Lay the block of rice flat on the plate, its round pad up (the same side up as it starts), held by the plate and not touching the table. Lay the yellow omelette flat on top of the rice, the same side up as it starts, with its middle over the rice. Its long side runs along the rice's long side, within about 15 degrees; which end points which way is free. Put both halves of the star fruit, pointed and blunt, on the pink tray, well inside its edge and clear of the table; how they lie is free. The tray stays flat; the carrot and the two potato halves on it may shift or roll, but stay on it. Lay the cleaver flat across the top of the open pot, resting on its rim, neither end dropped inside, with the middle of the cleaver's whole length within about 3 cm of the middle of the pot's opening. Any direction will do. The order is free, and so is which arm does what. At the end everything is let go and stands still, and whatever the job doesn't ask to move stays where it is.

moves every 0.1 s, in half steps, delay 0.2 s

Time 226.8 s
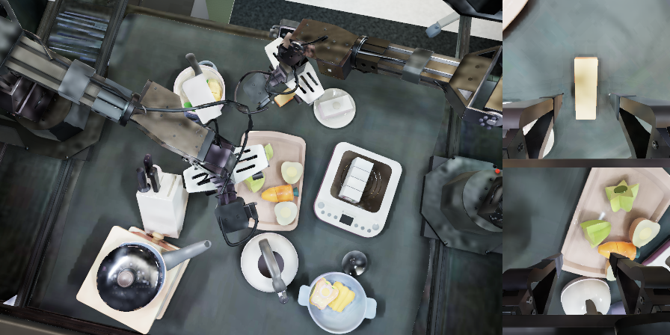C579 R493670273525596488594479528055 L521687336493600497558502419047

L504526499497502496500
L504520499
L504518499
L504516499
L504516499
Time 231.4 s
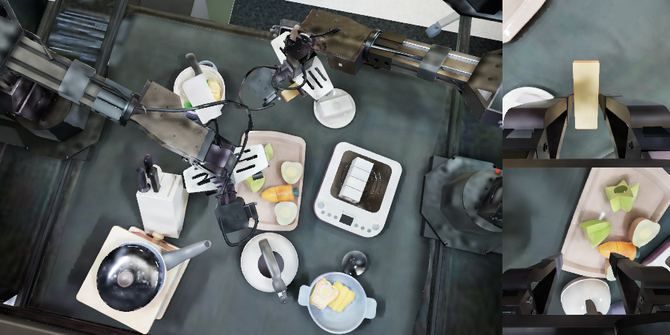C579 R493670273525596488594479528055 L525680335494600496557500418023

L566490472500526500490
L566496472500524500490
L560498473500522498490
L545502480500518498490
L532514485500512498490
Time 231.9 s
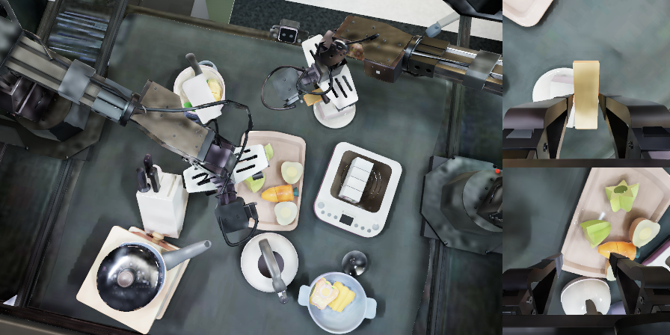C579 R493670273525596488594479528055 L539677330493600498542501409023

L524524487500508498490
L520530490498506498490
L516526490498506498490
L515524493498506498490
L512522491500506498490
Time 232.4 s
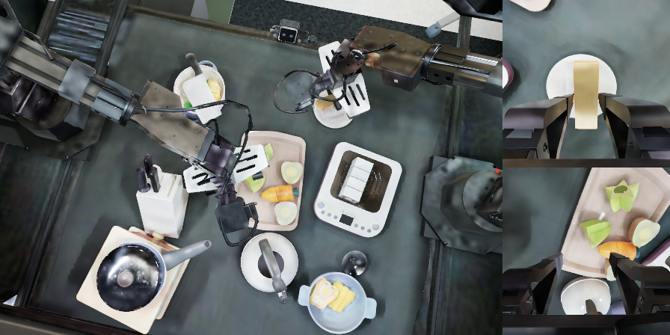C579 R493670273525596488594479528055 L546679327493600499536502407023

L512520491500506498490
L512522491
L511520494
L507514496
L505510495
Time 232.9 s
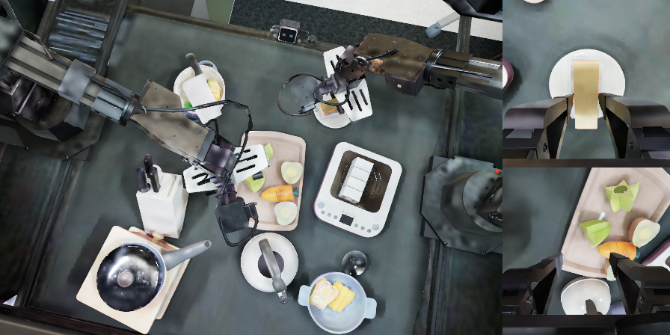C579 R493670273525596488594479528055 L548682326493600499533502406023

L504508497
L504508497
L502508498
L502508498
L502506498
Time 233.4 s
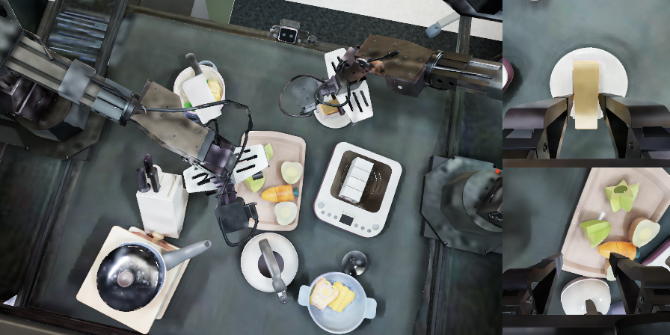C579 R493670273525596488594479528055 L549682326493600499533502405023

L502506498
L500504500
hold
hold
hold
hold
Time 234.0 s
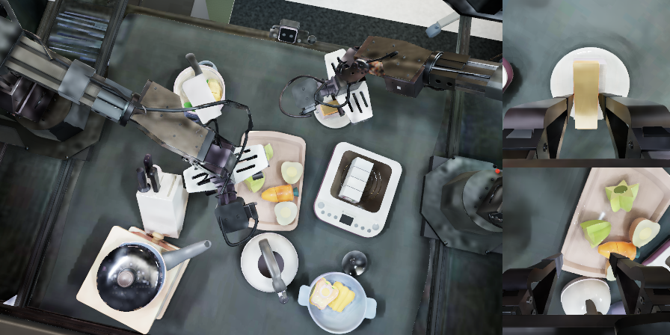C579 R493670273525596488594479528055 L549683325493600499532501405023

L500500500500502500518
L500500500500502500518
L500500500500502500514
hold
hold
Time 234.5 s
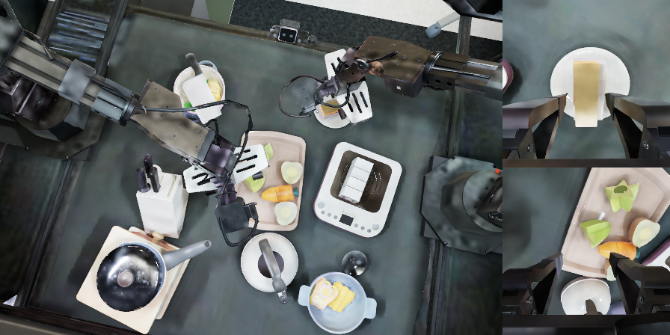C579 R493670273525596488594479528055 L549683325494600499532501405038

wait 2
L507464505500504500500
L514426509500506500500
L529394523500510502500
L537380533503514504500
L528416525503510504500
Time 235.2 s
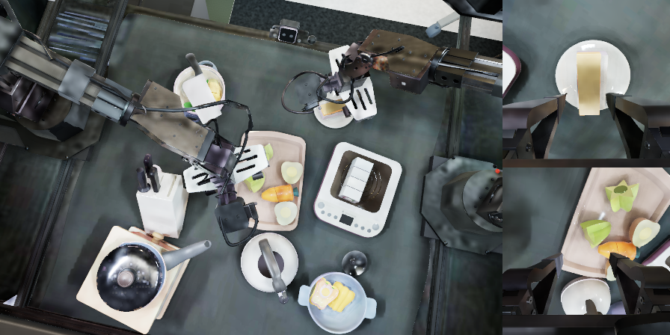C579 R493670273525596488594479528055 L552677326495600498529499404039

L511454514503504504500
L499480504
L496486501
L494488501
L494488501
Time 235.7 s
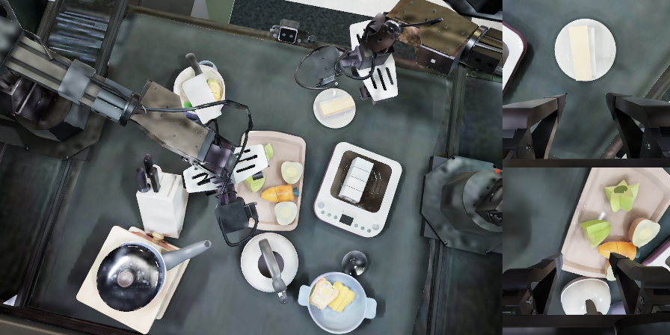C579 R493670273525596488594479528055 L557666329495600498523499403039

L494490501
L496492501
L498496500
hold
hold
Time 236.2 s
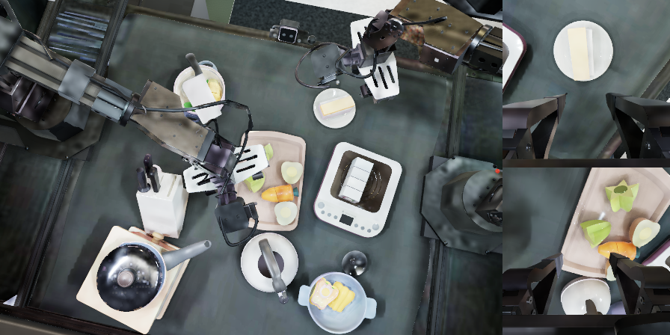C579 R493670273525596488594479528055 L556665329494600499523501403039

hold
hold
hold
hold
hold
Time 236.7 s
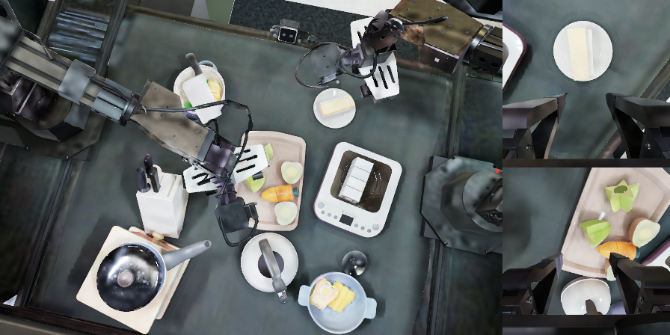C579 R493670273525596488594479528055 L556665329494600499523501403039

hold
hold
hold
hold
hold
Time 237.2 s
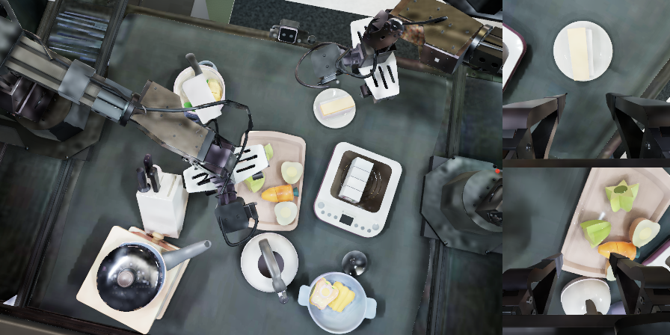C579 R493670273525596488594479528055 L556665329494600499524501403039

hold
hold
hold
hold
hold
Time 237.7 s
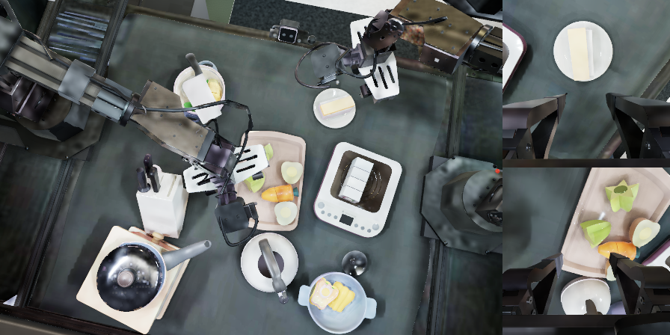C579 R493670273525596488594479528055 L556665329494600499524501403039

done
